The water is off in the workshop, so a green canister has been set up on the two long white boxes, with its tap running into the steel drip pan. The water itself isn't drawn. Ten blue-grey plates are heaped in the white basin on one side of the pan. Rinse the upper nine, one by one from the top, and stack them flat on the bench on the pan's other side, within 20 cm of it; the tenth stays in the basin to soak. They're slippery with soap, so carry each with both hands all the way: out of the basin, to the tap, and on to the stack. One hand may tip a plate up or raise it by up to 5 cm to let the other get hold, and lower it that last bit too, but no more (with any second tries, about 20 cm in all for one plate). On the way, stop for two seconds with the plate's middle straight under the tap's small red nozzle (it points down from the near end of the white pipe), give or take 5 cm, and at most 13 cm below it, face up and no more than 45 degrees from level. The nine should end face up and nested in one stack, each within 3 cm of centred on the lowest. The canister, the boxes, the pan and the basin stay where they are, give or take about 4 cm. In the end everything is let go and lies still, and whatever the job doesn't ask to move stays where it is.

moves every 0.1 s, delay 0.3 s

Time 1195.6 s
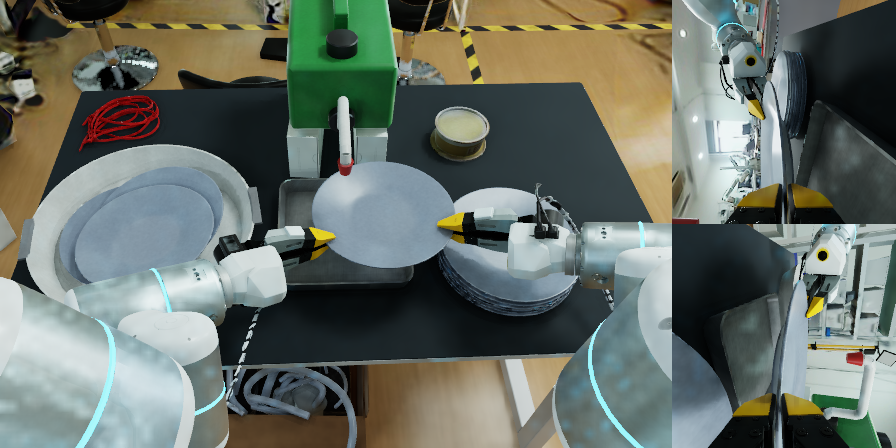C550 R544686401408530527472404509004e656597286 L500685394585524546480597486003e367648284

R509500498 L510502499
R509500498 L509502499
R511499497500499501497 L511502499
R514499497 L514503498500499501497
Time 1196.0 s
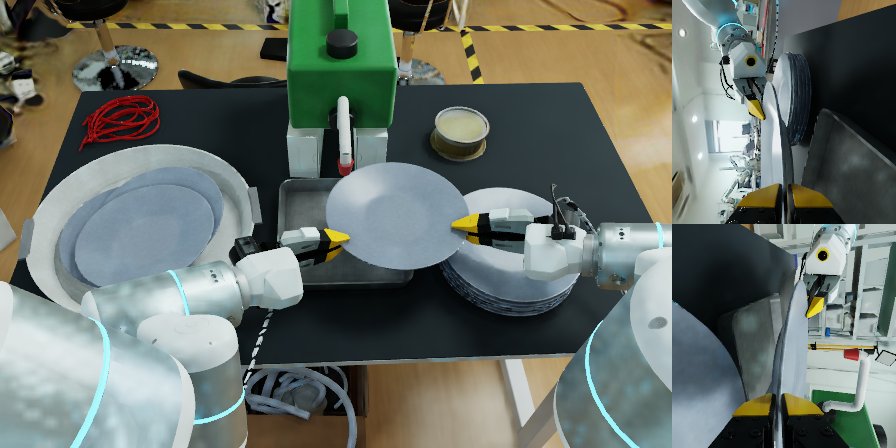C550 R550686400408530527472404509004e656594283 L505684393585524546480597486003e370652289

R515500497 L515503498
R514499497500499501497 L515503498
R515499497 L515503499500499501497
R515500497 L515504498
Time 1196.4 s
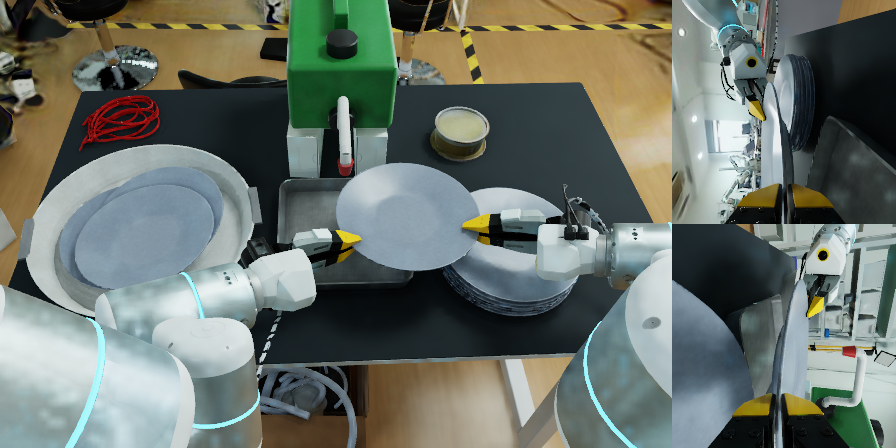C550 R555686400408529526472404509004e656591282 L510684392585524547480597486003e372656294

R514500497500499501498 L515504498
R508500497 L509504499
R509500497 L509504499
R511499496 L511503499499499501497
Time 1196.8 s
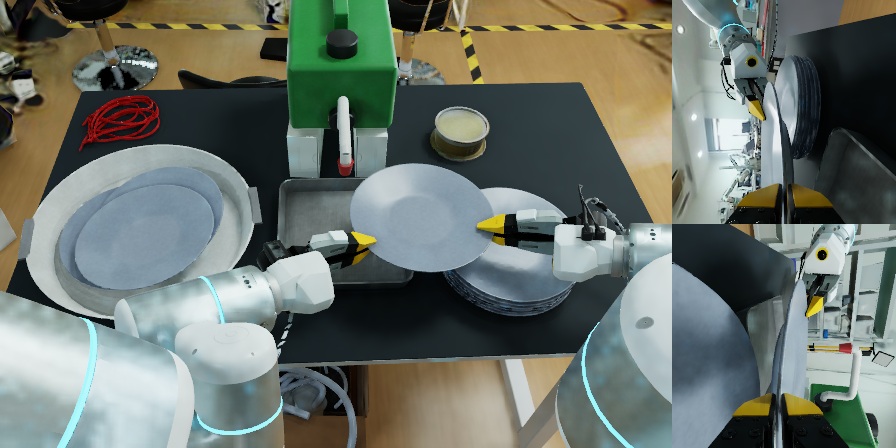C550 R560685400407528525473404509004e655589280 L516684391584524548480597486003e377662300

R514500496 L514503499e513509523
R515500496 L515503499
R515501496499499501498 L515504499500500502497
R515500496 L515504499
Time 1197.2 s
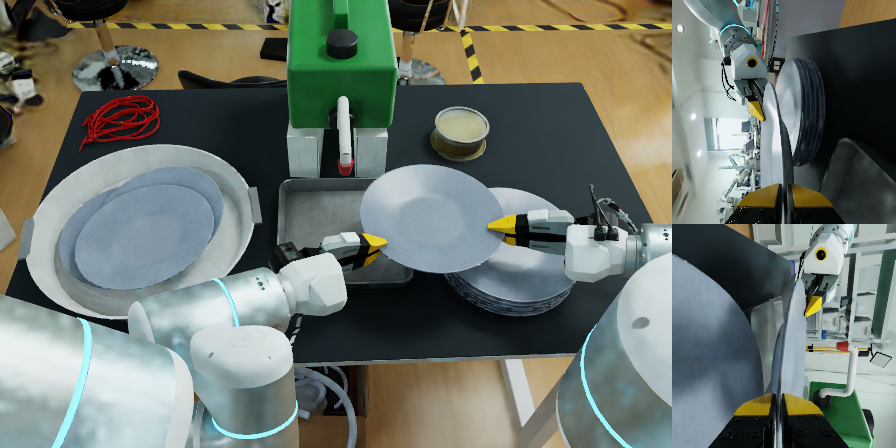C550 R565685399407527525474404508003e655587279 L521684390584524548481597485003e381665305

R515501497 L515504499
R514500496 L514504499499499501497
R508501497 L508504499
R509501497 L509504499
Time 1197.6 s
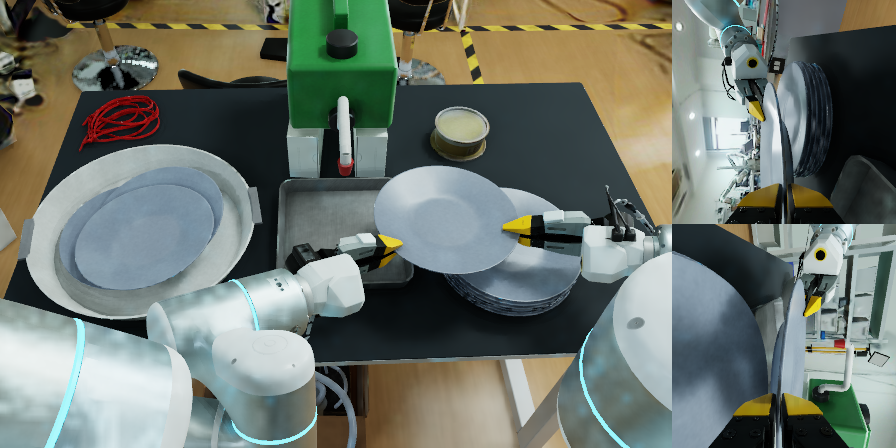C550 R571685399407527524475404509003e655585278 L527683390584525548480597484003e386668313

R511500496499499501498 L511504500
R515500496e499491502 L514504500499500501497
R515501496498499500498 L514504500
R514501496 L514505500499499501497
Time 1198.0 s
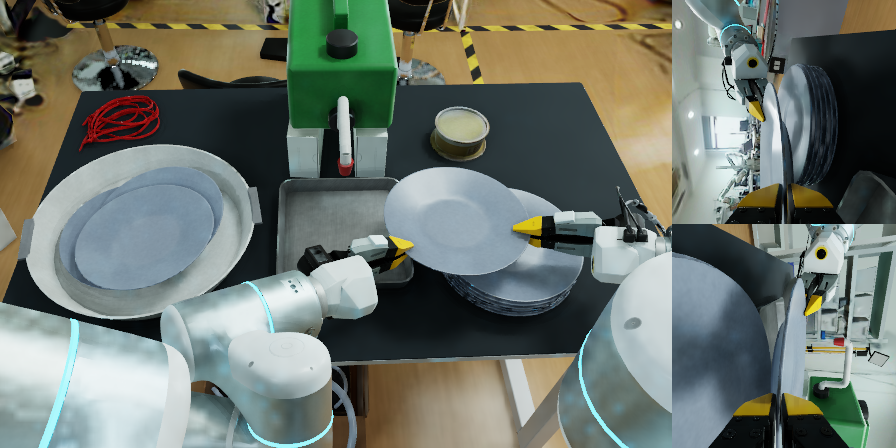C550 R575685398407527524475404509003e655583278 L531683389584525549480597483003e391671318

R514501497 L514505500
R514501496498500500498 L514505500498499501497
R514501496 L513505500
R509500497 L508504501
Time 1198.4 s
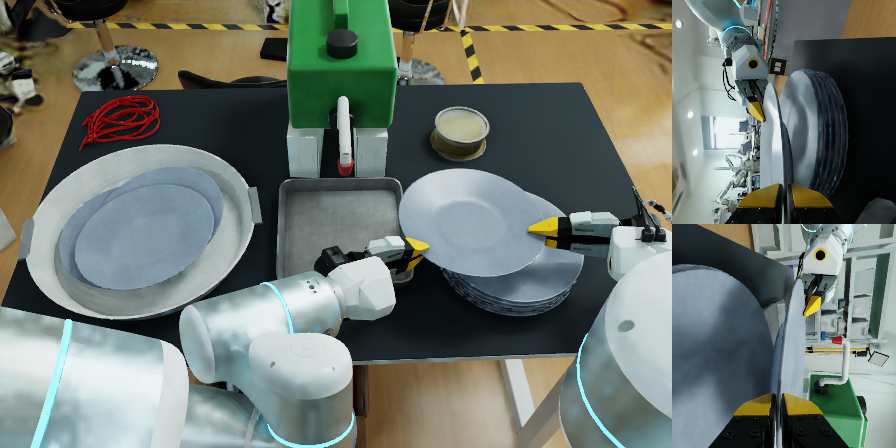C550 R581685397406527522475404510003e654581278 L537683388584526548481596482003e398674324

R508502497499499500498 L508506501
R509503496 L509507501
R512504496498500499498 L511508501499500501497
R510503496 L509508501
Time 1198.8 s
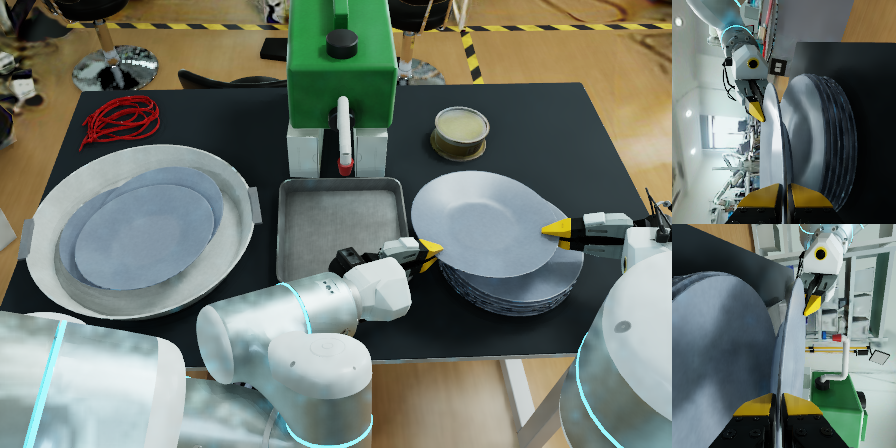C550 R586685397406527522475404511003e654579278 L542683387584526548481596480003e404677328

R508502497 L508506501e513507501
R508503497 L507506502e513508499
R507503497 L506506502
R505503497 L505507501499499501497
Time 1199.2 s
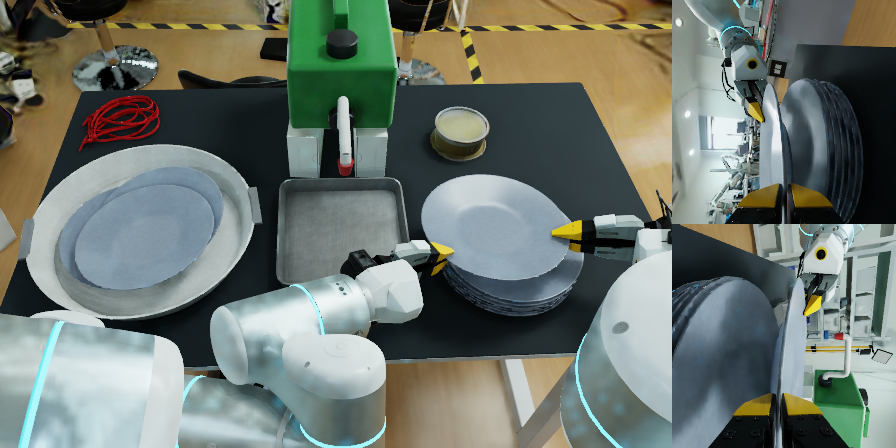C550 R591686396407529522474404512003e654578279 L547684387584527547481596480003e408679330

R504503497 L504507501
R504502497 L503506502
R504502497499499501498 L503506502
R503502497 L502506502499499501497
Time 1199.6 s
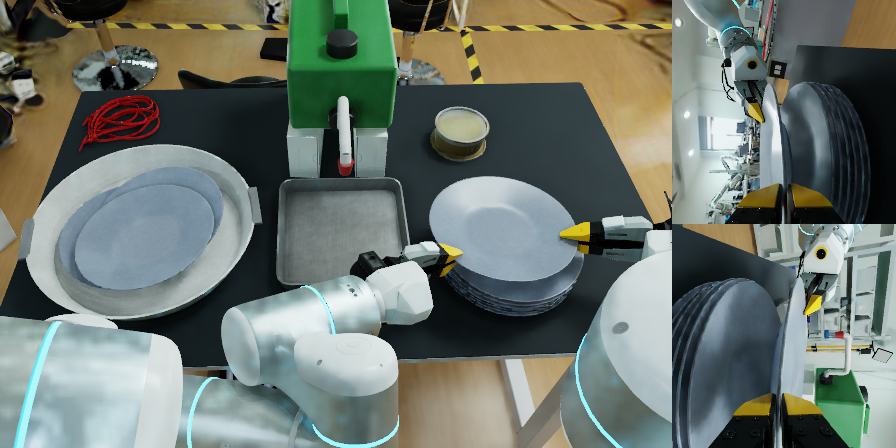C550 R594686396407529522474404513003e654578279 L550685386584527547481596479003e412681330

R502502498 L502506503
R502502498 L501506503
R502502498 L501506503
R502502497 L501506502
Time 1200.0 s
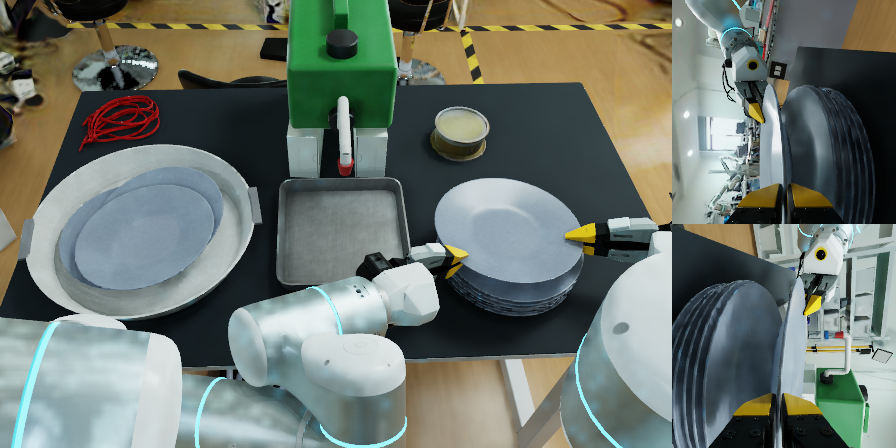C550 R596687396407529521474404513003e654578279 L552685386584527547481596478003e415682330

R502502497 L501506502
R502502498 L501506503
R501502498 L501507503
R501502498 L501507503
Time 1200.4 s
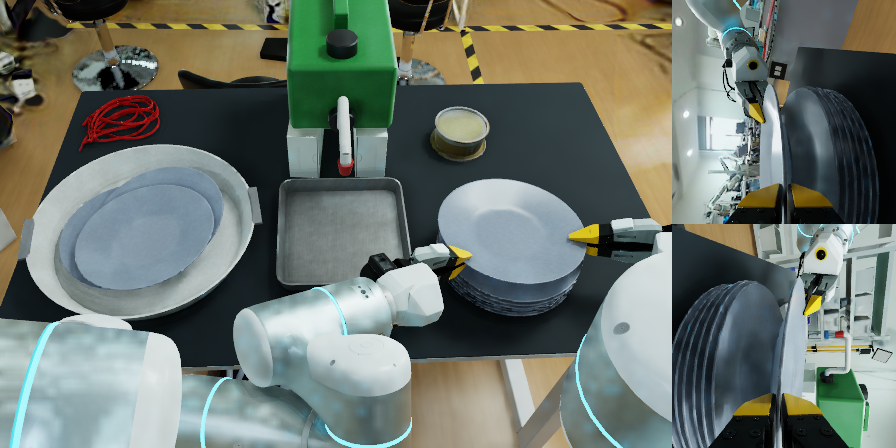C550 R598687396407529521474404513003e654579279 L554686386584527547481596478003e417683331

R501503497499500500498 L501507503
R501503497 L500507502
R500502497 L499507502
R499502497 L498506503
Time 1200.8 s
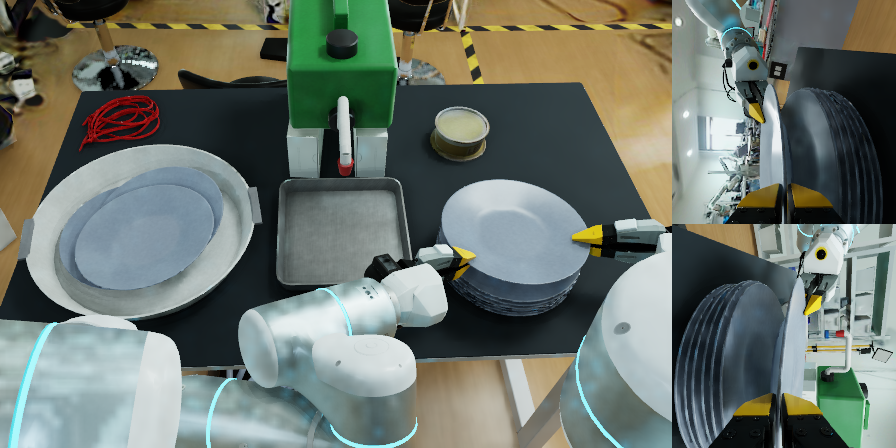C550 R599688396407529522474404513003e654579280 L556686386584527547481596478003e418683331

R498501498 L498505503
R498501498 L497505503
R498501498 L497505503
R498501498 L497505503
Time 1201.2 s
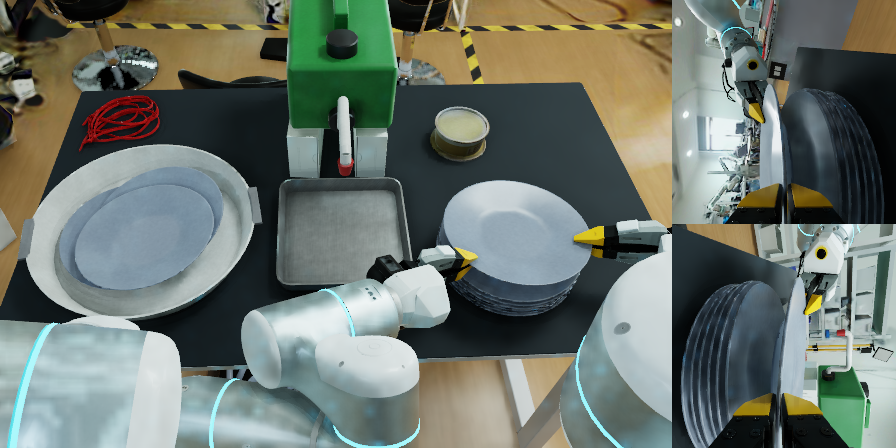C550 R600688396407529522474405514003e654579280 L556687386584527547481596478003e419684331

R498501497 L497505503
R498501498 L497505503
R498500498 L497505502
R498500498 L497504502
R498500498 L498503502
R498500498 L498502502
R498500498 L498502502
R498500499 L498502502
R498500499 L498502502
L498502502
L498502501
L499501501
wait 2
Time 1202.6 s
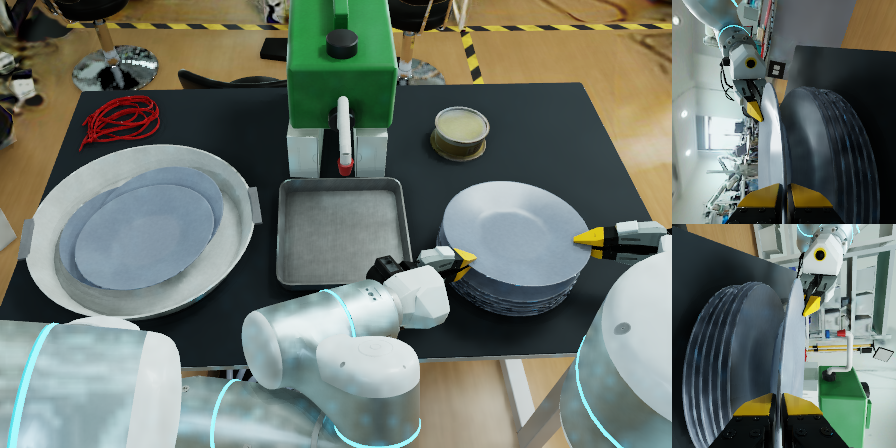C550 R600688395407529521474405514003e654579280 L556688386584528547481596478003e419684331

R499502500498499492522 L500502500495500507522
R499504500496498484522 L501504500491501514522
R500500501496498481516 L509486500494505515515
R498500501496498481500 L508486500494506516500
R495500500495497481500 L506487500494505516500
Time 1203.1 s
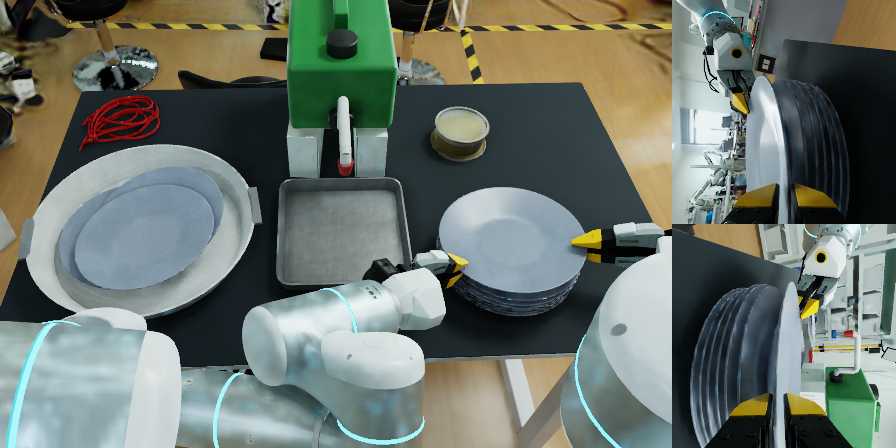C550 R600690394409536520467407517015e653575280 L554692386580538547474592470014e422681336

R496500500495497481500 L505487501493504516500
R500499498496497481500 L500488500493504516500
R505498496496497482500 L496486500493503515500
R509496496497498489500 L493487498497502509500
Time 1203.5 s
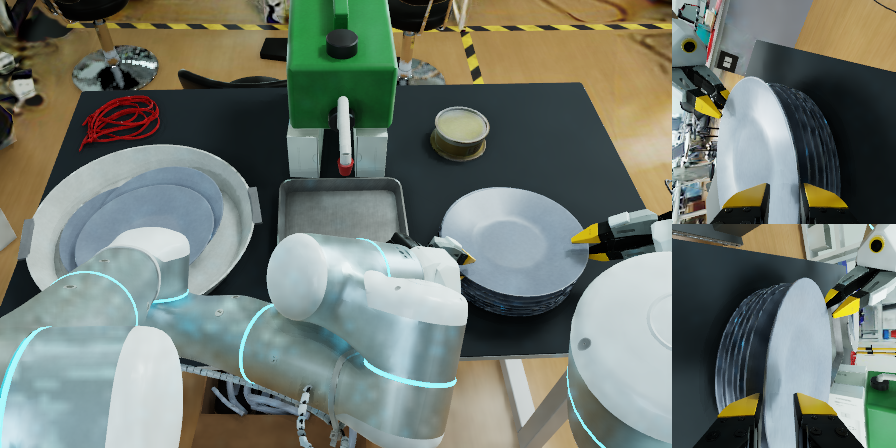C550 R602691395423562515442422522024e648559285 L554693385570562536452577459023e436668360

R511496496499499497500 L492488497
R514497496 L489496491
R519496498 L488497489
R520495499 L488495489
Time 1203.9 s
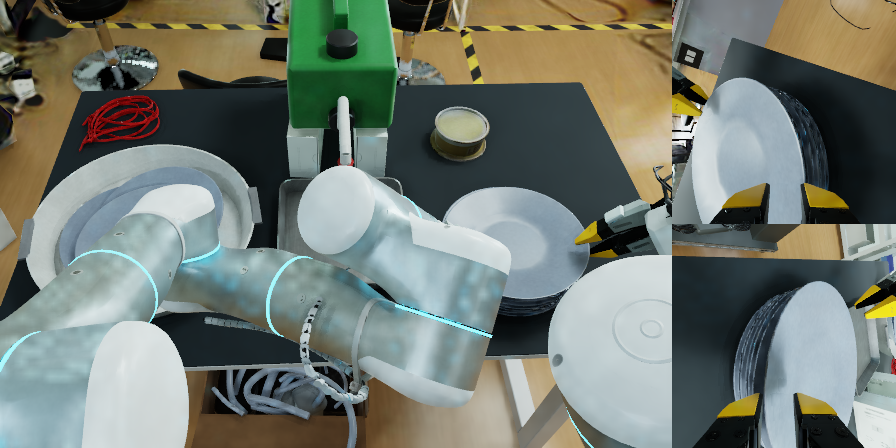C550 R604690393436576510427435523024e642547289 L552689384559576528439565455023e446659369

R517495499 L490496490
R507495499501501503500 L490497492501501497500
R498493500502501506500 L488498494502500495500
R492494502503501508500 L486502494503500494500
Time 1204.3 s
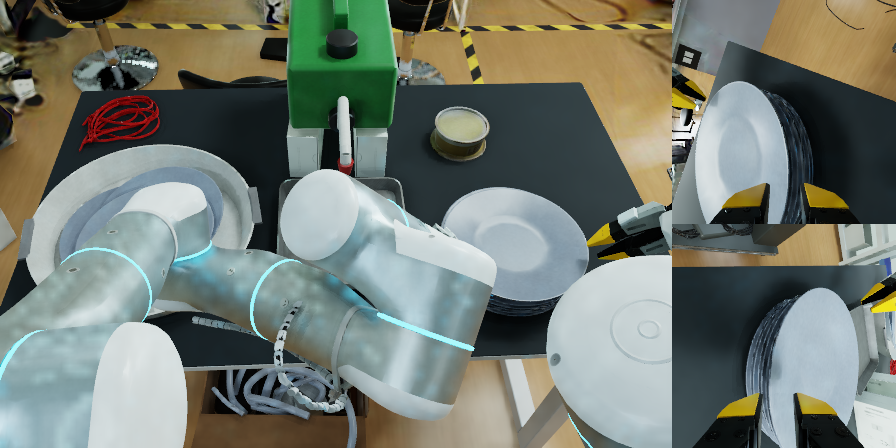C550 R608689391435576509428435523024e642546288 L548687381559576528438564455023e443659369

R489494503503501509500 L487502495503500492500
R489494503503502509500 L486505495502500493500
R490493503503502509500 L486505496502500493500
R493495503503501506500 L491504496501500495500e478514480
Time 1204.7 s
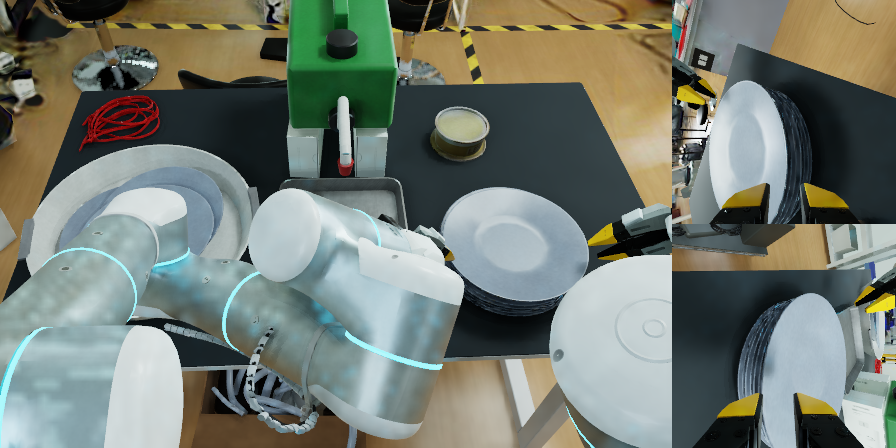C550 R606687390429569511434428522024e643549284 L543685381564569533444572459023e434660366

R492496503503501506500 L489506495501499495500e477515476
R490495504503501508500 L489502497502499492500
R488496502503501509500 L485507495502499493500
R489496503503501509500 L484507496502499493500
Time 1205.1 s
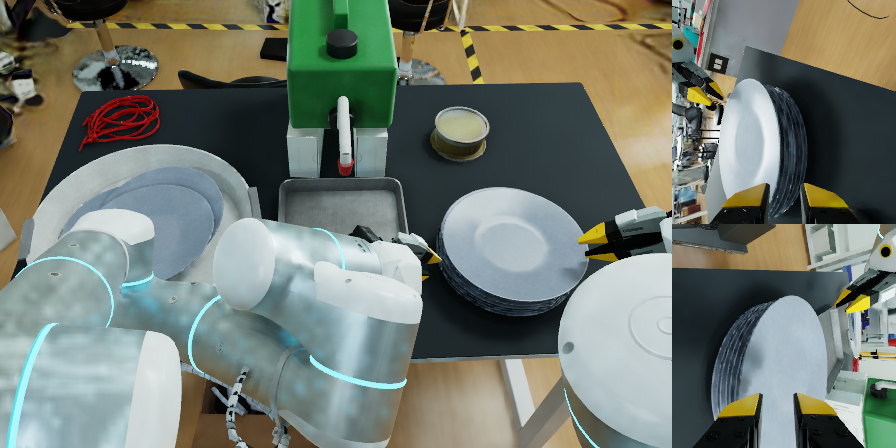C550 R601686390422561514442421521024e646554281 L539685381570562537450578463023e422663359

R494496503502501506500 L489507496500499495500
R494498503502501504500 L486509497499499497500
R491497503502501503500 L489502498501499496500
R486498502502501504500 L485504498501499496500
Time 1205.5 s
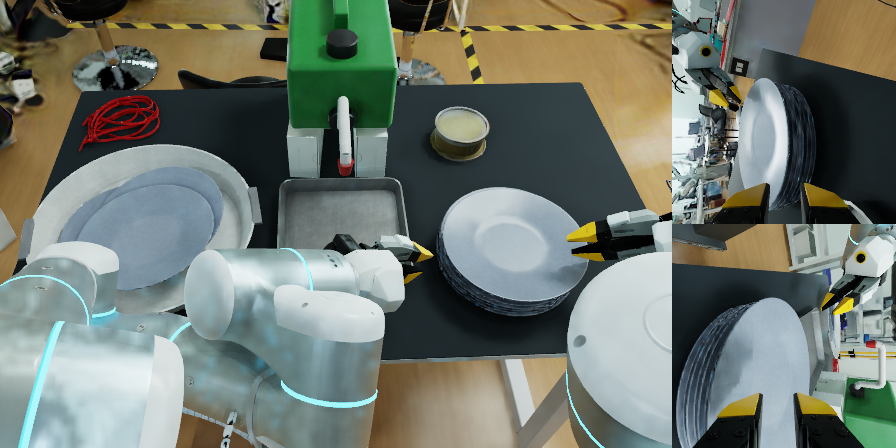C550 R595684390415550516453414519024e648560279 L535685381575552540459585467023e411667348

R485497502502501504500 L486504497501499496500
R486498502502501505500 L484505499500499497500
R486497502502501504500 L486505498500499496500e472496472
R486498502501501504500 L485503499501499496500
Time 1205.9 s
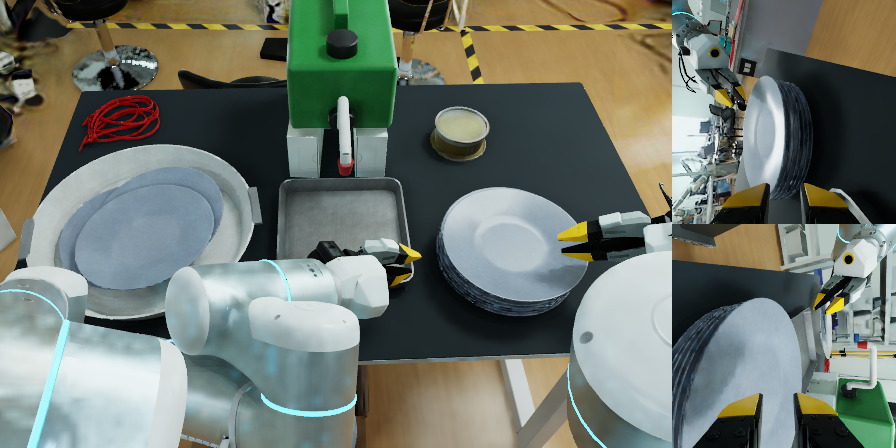C550 R591684391413546518457411518024e649563277 L530685382578546542464588470023e402668339

R486497502502501504500 L484507498501499496500
R491498503502501503500 L487506499
R490498502 L485508500e483493482
R489499503 L487503500
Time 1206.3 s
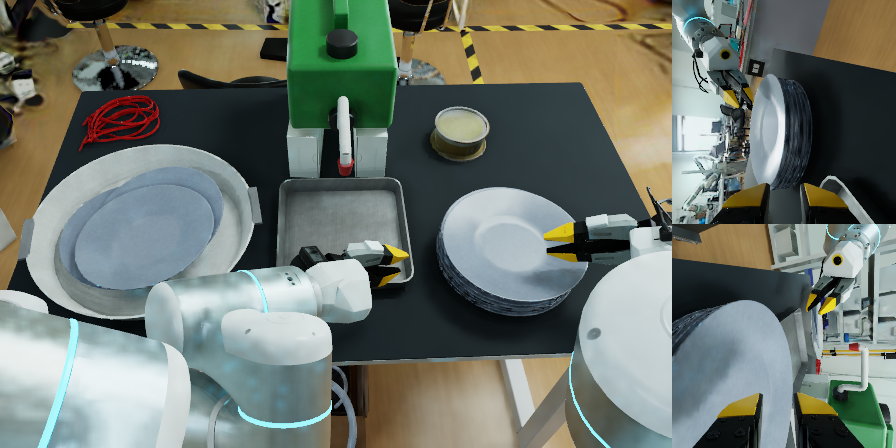C550 R586684390411541519462409517024e650567276 L526684382580541544468591472023e393667330

R485498502 L485502500
R484498501500501501500 L486501500500500499500
R485499501 L486500500
R485499501 L484502500
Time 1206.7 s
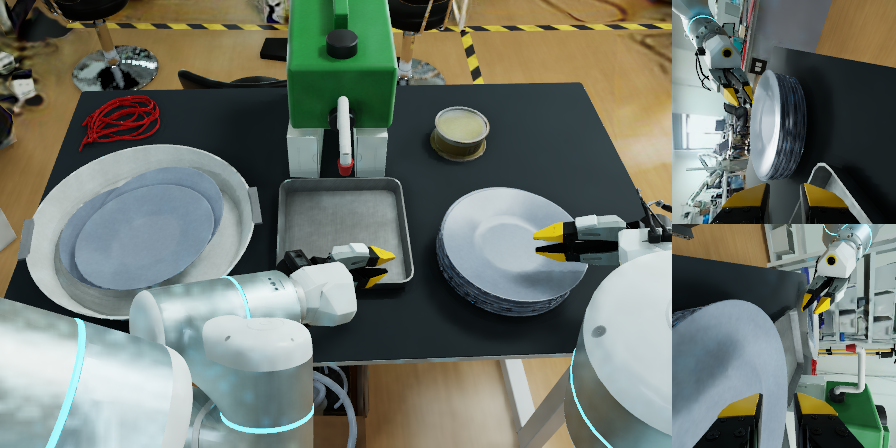C550 R581683391410538520464408517024e651569276 L521686382580539545470592473023e385664321

R485499502501501501500 L484501500
R484499501 L485500500500500499500
R484498501 L485500500
R486498501501501500500 L483501501e482480484
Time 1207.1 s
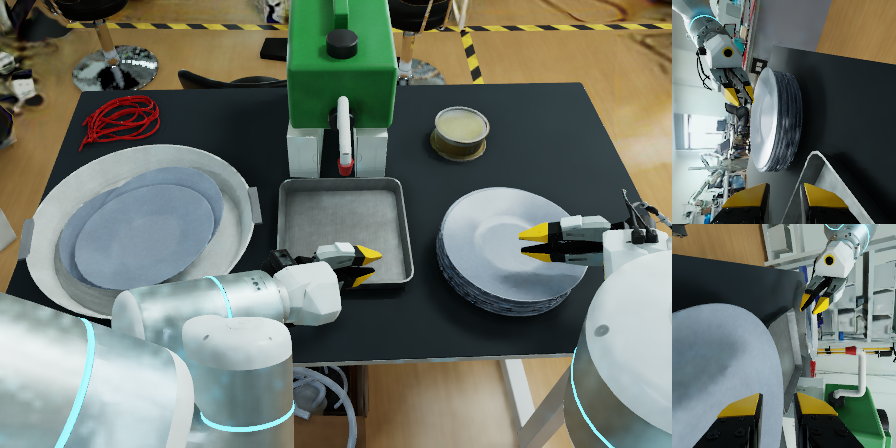C550 R575683391410538521465408517024e651570276 L515686383581538545471592474023e379659315

R485499502501502500500 L484500501e482479486
R484499501 L484504500
R484499500500502501500 L484504500
R486499501 L484502501
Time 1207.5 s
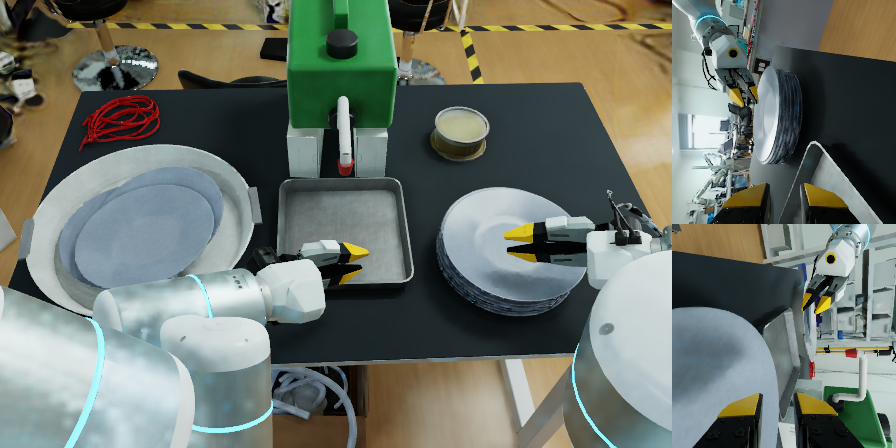C550 R570684391410537522466408517024e652572276 L511684383581537545472593474023e373654310

R484498500501501501500 L484501501
R485499501501501501500 L484500501
R484500501501502501500 L484500500
R485500501501503501500 L484500500500500500500
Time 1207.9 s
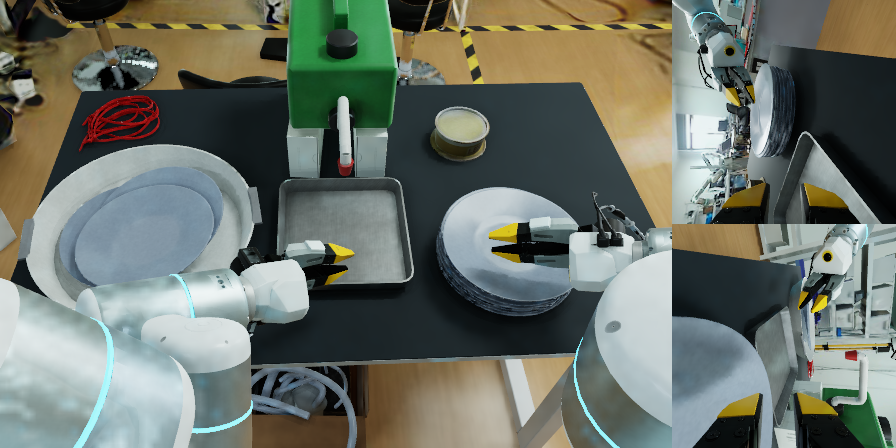C550 R563683391410537524467407518024e653576275 L505686384581538545471592474023e367647303

R484499500 L484500500e489479477
R485499499500502501500e502510501 L483501501
R485500500500503500500 L481507501
R483500500501503501500 L482505501
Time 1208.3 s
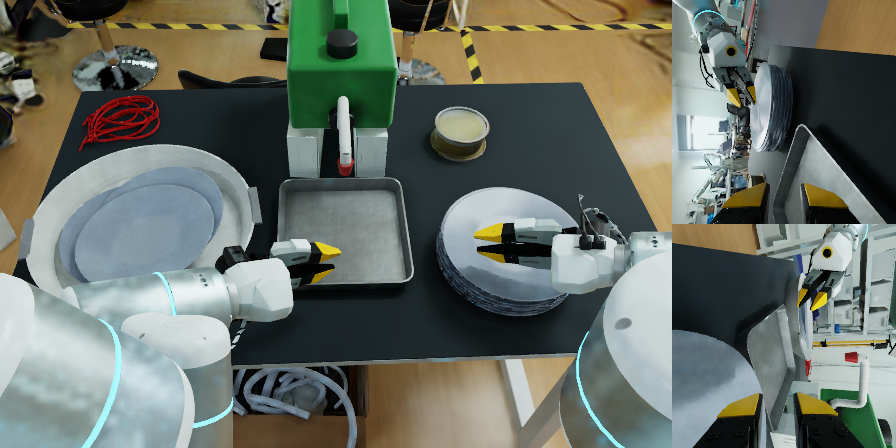C550 R557683391411535527469407518024e654580275 L500684384582537544472593475023e363640296

R482499499 L483502501500500500500
R484499500500502501500 L483501501
R486500501501503501500 L482502502
R482499500501503502500 L482502502
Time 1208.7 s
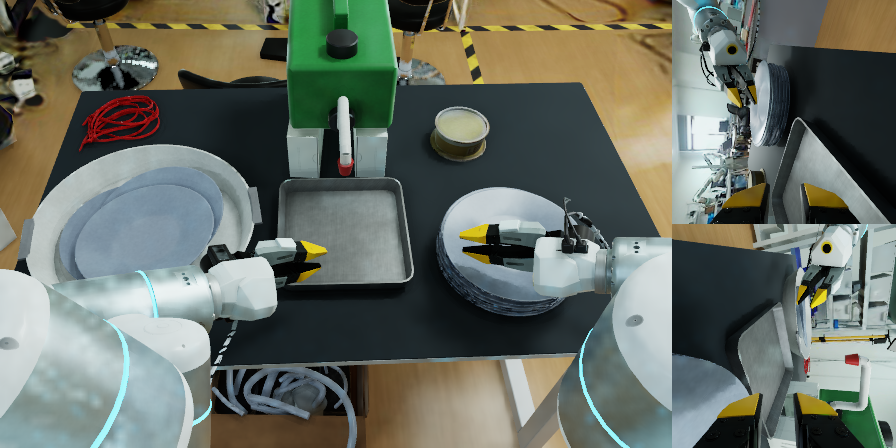C550 R551684391411535531470406519024e654586275 L494685384582537544471593475023e360633289

R484500499500504501500 L483501502e498487474
R485499500501504501500 L482501502500500500500e499487474
R484499499501503502500 L478508502
R484500500501503502500 L479505503
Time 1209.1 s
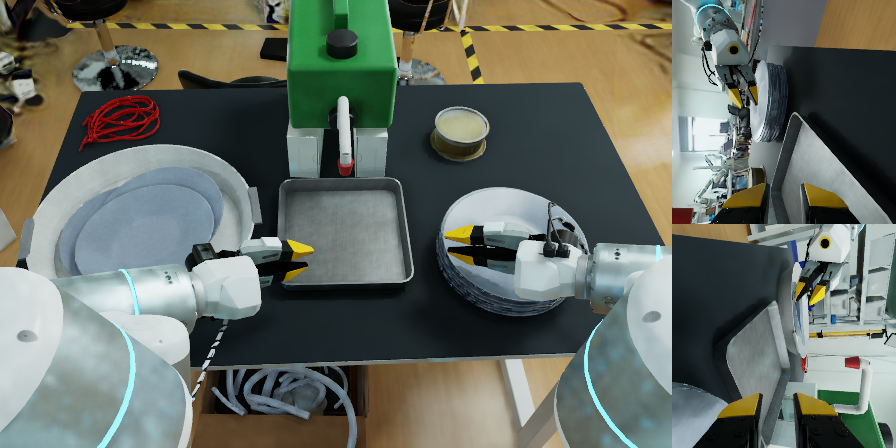C550 R545684391412534535472406520024e655593275 L489684385582536543472593476023e359627282

R485500500501504501500 L483501502
R485499500501504501500 L483501501501499500500
R484499499501503501500 L483501501
R485500500501504501500 L482502501
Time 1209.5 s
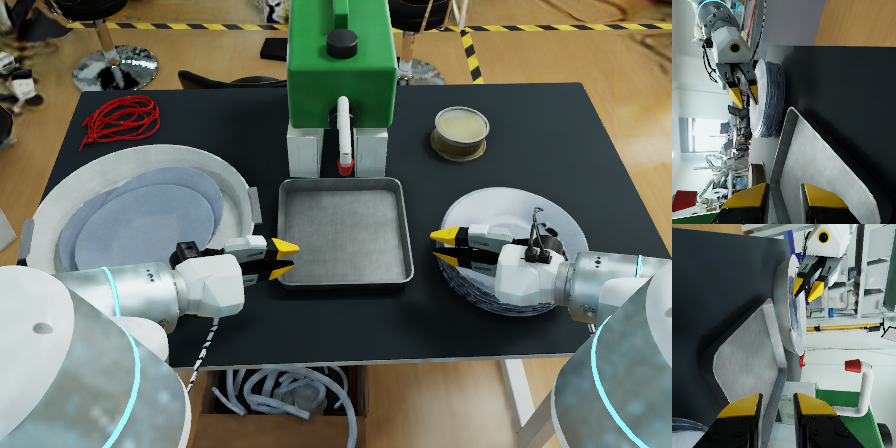C550 R539684391414532539474405520024e655603274 L483685385582537543471593476023e358622274

R484500500501504502500e492539494 L482502502500500500500
R483500500501504502500 L482502502
R488504500500505501500 L482502502
R487503500500504501500 L483501501
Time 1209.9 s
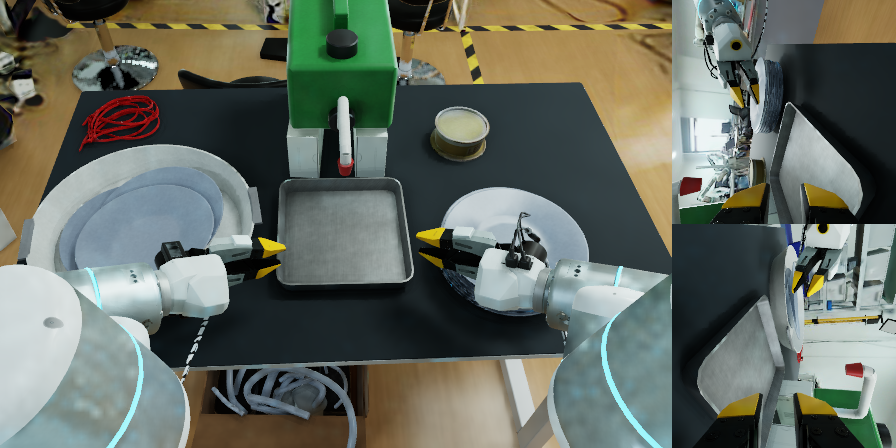C550 R533683391416530544476405520024e653616274 L478685385583536543471593478023e359618268

R484500500501504502500 L483501501
R484500500501504501500 L483501502500500501500
R484500500501504501500 L483501502
R484500500501503501500 L484501501e504494483
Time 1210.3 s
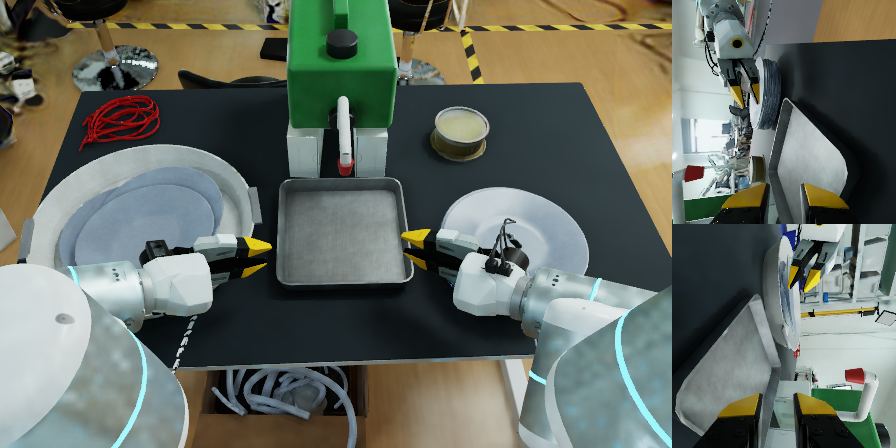C550 R527684391418529550479404520024e649630273 L472685386583536543471593478023e359614263

R484501500501503502500 L484501501500500500500e505496482
R485501500501503501500 L480502502
R485503500500504501500 L480502502
R485503500500504501500 L482501502501500500500
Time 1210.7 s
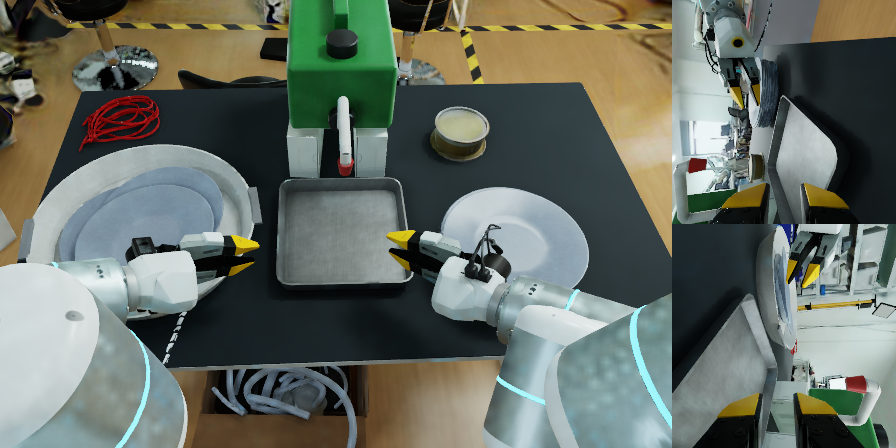C550 R521684391420526554482404520024e643645273 L467684386583536542470593479023e360610259

R484503500501503501500 L484501501
R486503501501503500500 L482502502
R486504501 L483501501
R484503500500502500500 L483501501
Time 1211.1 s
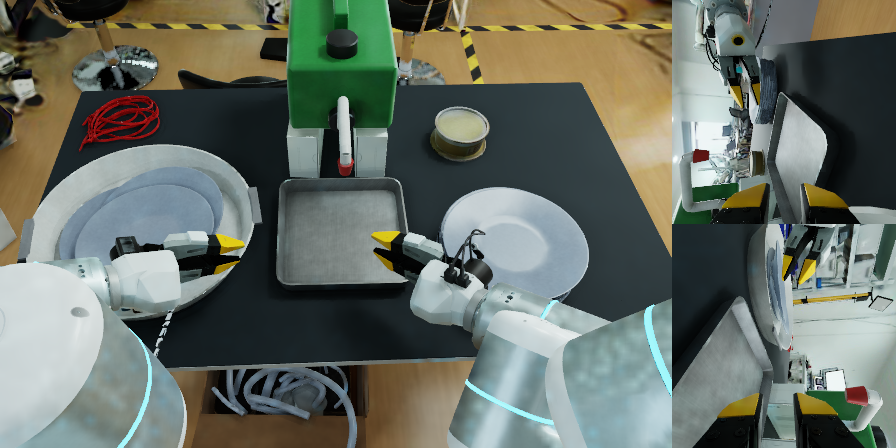C550 R515684391423524559485403520024e635657273 L461685387583536542470593480023e361608255

R485503501 L483501501
R483503500500501500500e489514510 L483501501500500500500
R485503501e490512511 L484501501
R483508498501500499500 L483501502501500500500
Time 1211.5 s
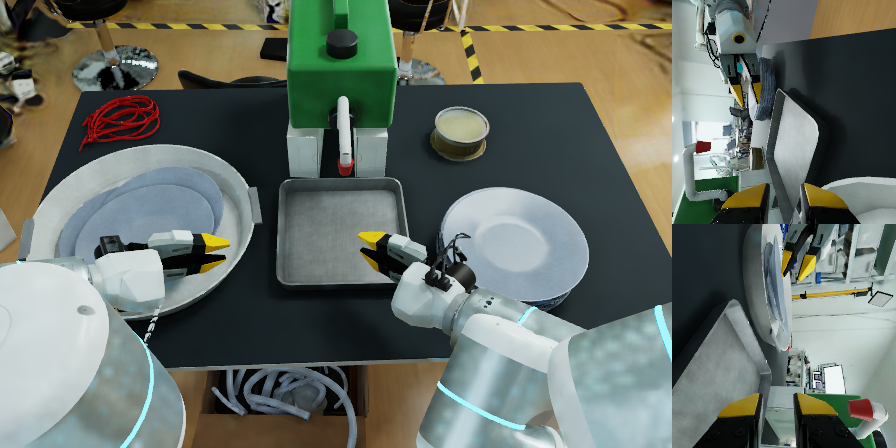C550 R509684391425524561486403520024e627667274 L455685388583536542470593480023e362605252

R484504500 L483501501
R486504500500502500500e484515509 L483501501
R486504500500501499500 L483501501500500501500e500490499
R483506499500498497500 L484501501e500490500
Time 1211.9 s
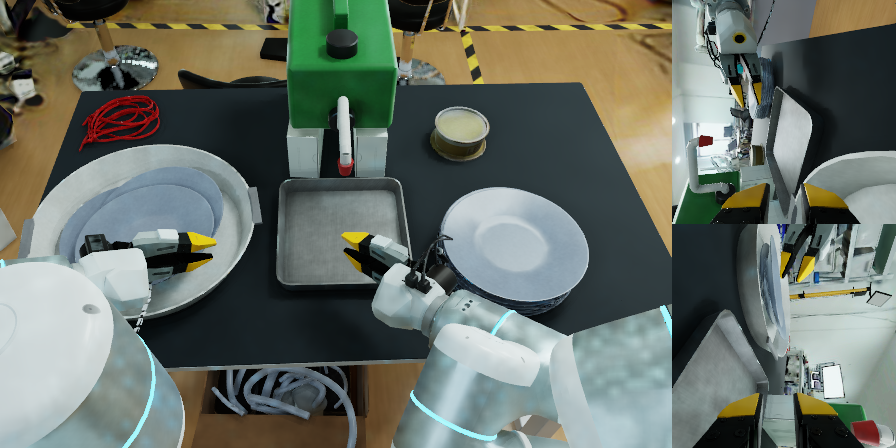C550 R503684391425523562487403520024e621673278 L450685388584535542470594482023e363603250

R484504501499497498500 L485501501
R483501501500497499500 L486501501
R484502501500498499500 L484501501500501500500
R484503500499498499500 L483501501
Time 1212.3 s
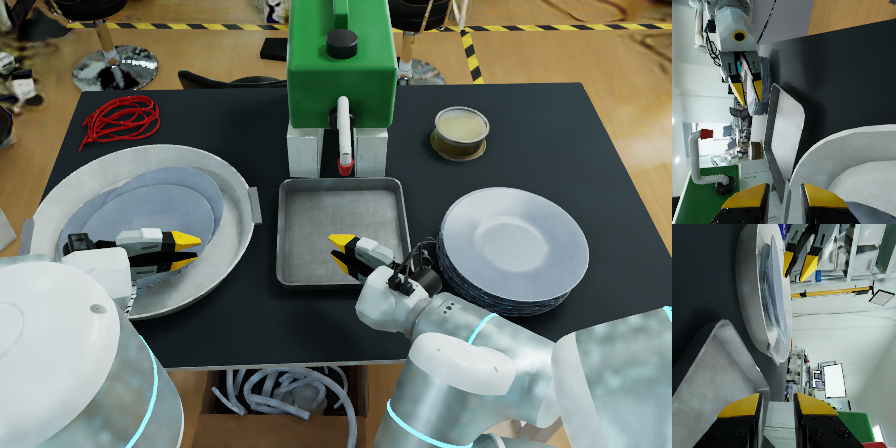C550 R498685390426524563486403520024e617678283 L444685389584535542469593482023e363600249

R484502501499497498500 L482501502
R484501501500497498500 L484501501
R483501501500496498500e495502524 L484501501
R484503500499496498500 L484501501501500500500
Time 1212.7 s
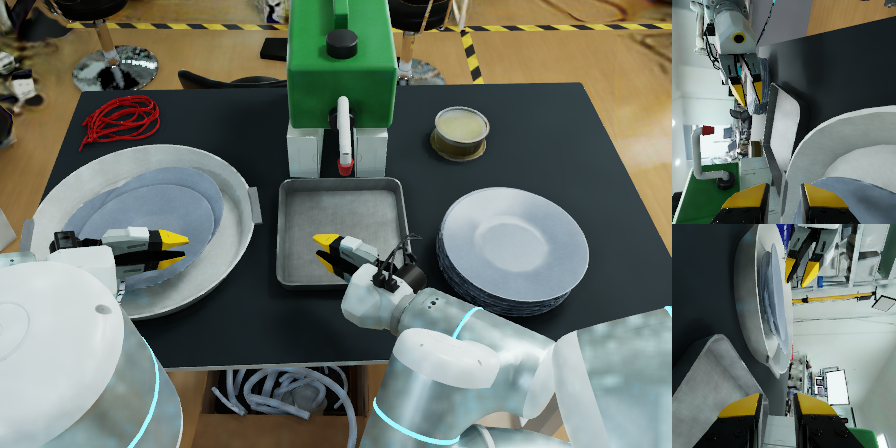C550 R492685390424525560484403521024e615680291 L438685389584535541469594483023e363598249

R485500501499495498500 L483501501
R484499501500495498500 L483501501e499491503
R484499501500495498500 L483501501e499489504
R484501500499495498500 L486502500
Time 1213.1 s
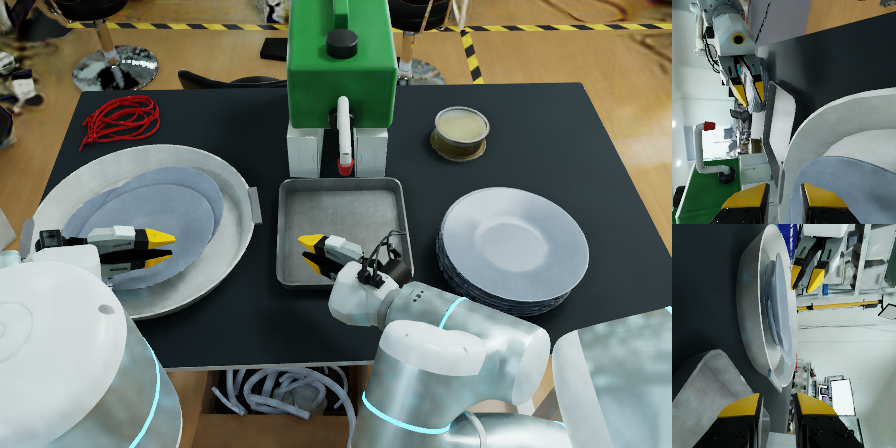C550 R485686390422528556481404521024e613680302 L433685390584535541469594484023e363596249

R484501501499495498500 L488503499500501499500
R487500502500496498500 L489502500
R488501502500496497500e498490533 L486502501
R487503501499495496500e497487539 L486500501
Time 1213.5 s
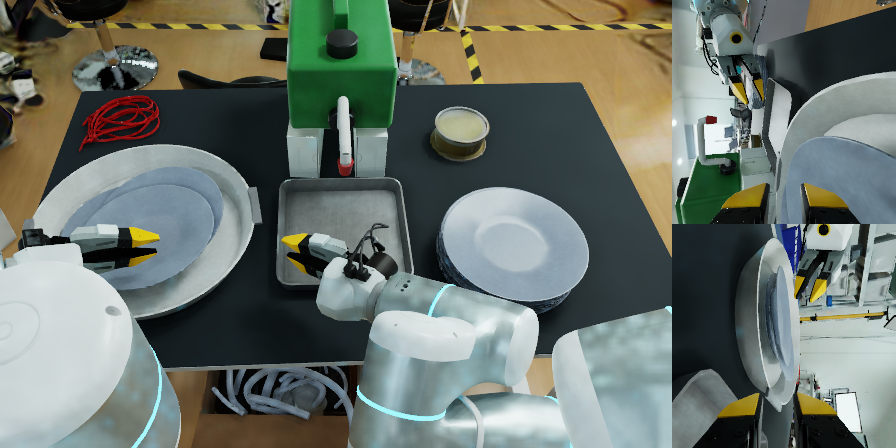C550 R479686390419530549477405521024e612678313 L427685390584535541469594484023e363594249

R486502501499494495500 L484500501
R486500502499495496500 L484501502500501501500
R485498501499495496500 L484501502e498493506
R485500501499495496500 L483501502
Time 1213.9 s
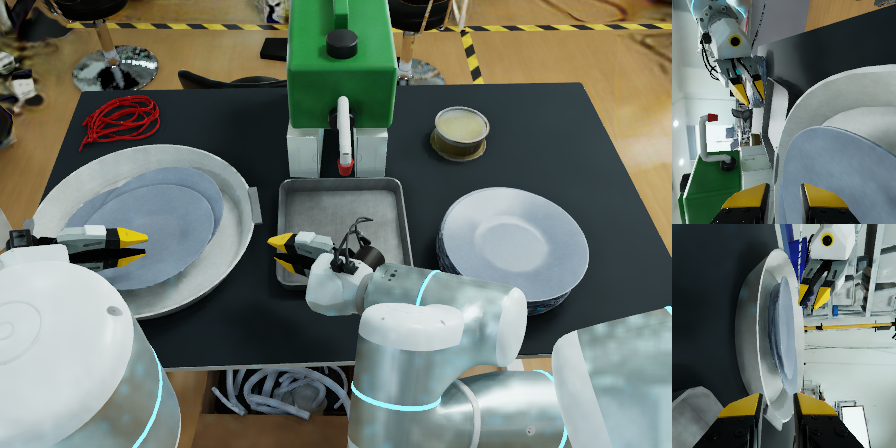C550 R474687389417535544473406522024e611675326 L422685390584534541470594485023e363593250

R489497501500496498500 L490501500
R491498501499497497500 L490501500
R491501501498498495500 L489500500
R488497502499497494500 L484501502
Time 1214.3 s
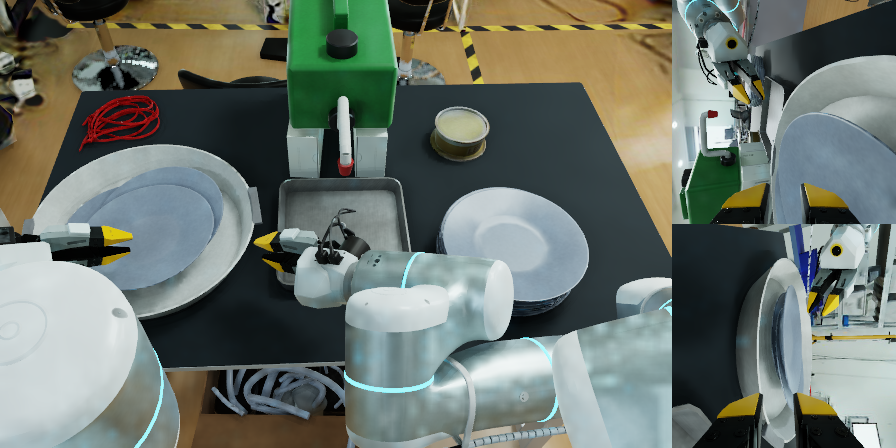C550 R469687389416539537467408522024e608669339 L416685391584535541468594485023e363591251

R487497501499497495500 L483501502501501500500
R488497501499497495500 L484501502
R488498501499497495500 L483501502
R491498502500498496500 L488501501
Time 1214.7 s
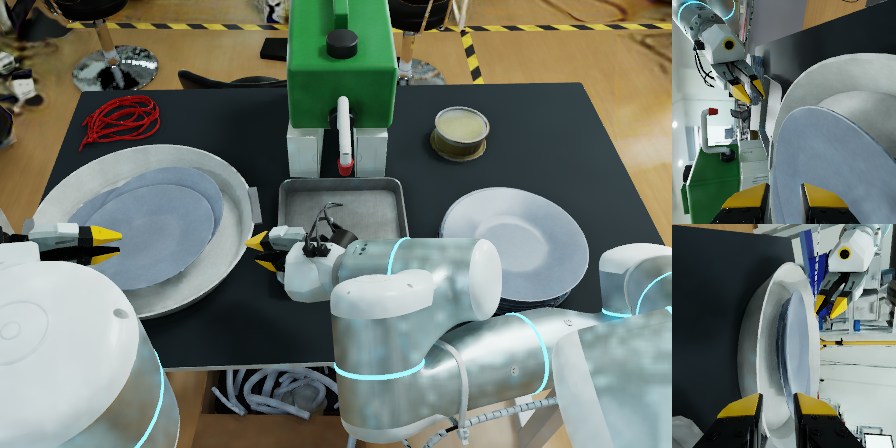C550 R465688389418546533460412524024e603664350 L411685391585535540469594486023e363591251

R491498502499499496500 L488501501
R491501502498499495500 L487500501
R489498504499499495500 L484500502
R490499504499500494500 L483500502
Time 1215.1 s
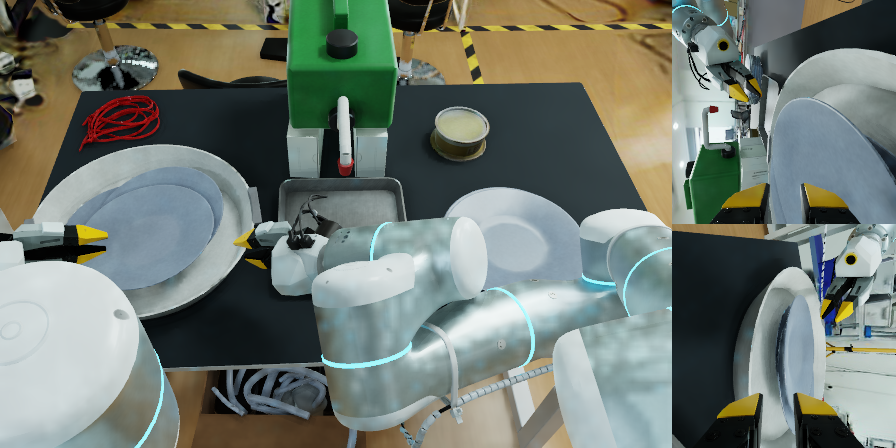C550 R461688389420552529454415524024e597659360 L406685392585534540468594486023e362591253

R490499503499500494500 L484501501
R489498503499499495500 L484501501
R490499503499499495500 L484501502
R493499504500500496500 L487501502
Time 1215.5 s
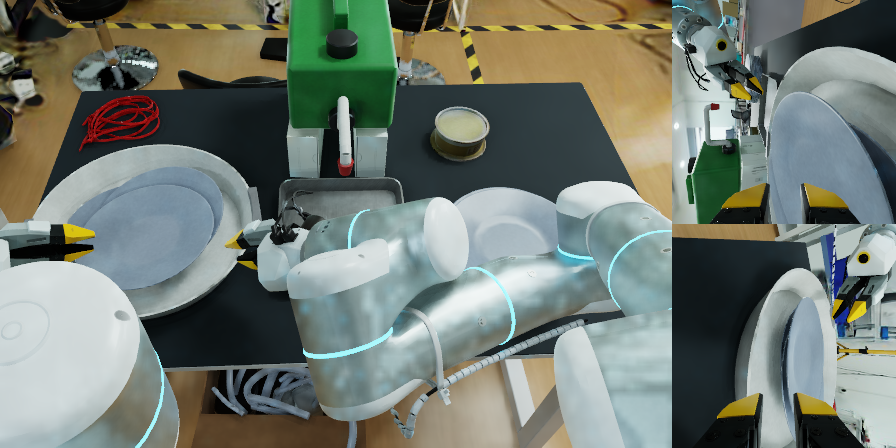C550 R458688389423558527448419527024e590654367 L401685392585534540469594486023e362590254

R493499504500500496500 L488500501
R493502502499500495500 L488500501
R492499504499500495500 L487500501
R493499504499500496500 L488500501
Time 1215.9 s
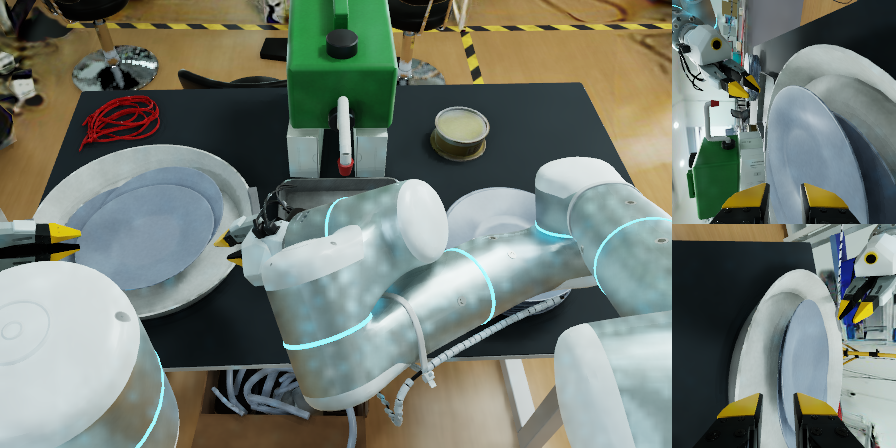C550 R454688388427564525442423528024e581649374 L395685393585534540468594486023e361590255

R494499504500500497500 L489500501
R495500503500501497500 L490500501
R496501503499501496500 L491500501
R495500503499500497500 L493500501
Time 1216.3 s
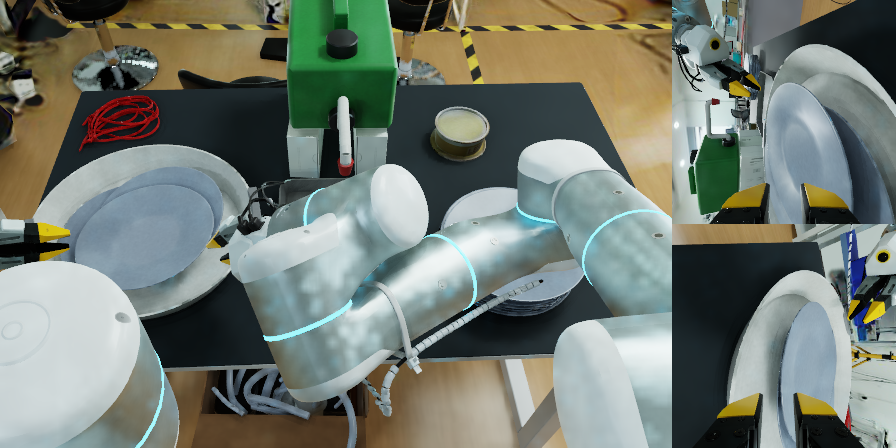C550 R451688388430568523438427529024e575645377 L391685393585534540468594486023e361590256

R496499505500500498500 L494500501
R497500504500500498500 L495500501
R498501503500500497500 L495500500
R498500503 L496500500
